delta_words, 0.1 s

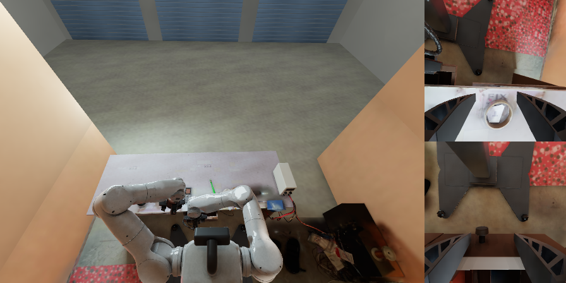R -94 1274 300, 0 100 -9, -100 0 -4, 57. L -250 1088 320, -30 95 -12, -93 -32 -17, 64. Camera 1246, 1 78 62, 100 -1 0

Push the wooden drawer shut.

R left 1 away 18 tipaway 1 open 1 L right 0 close 1
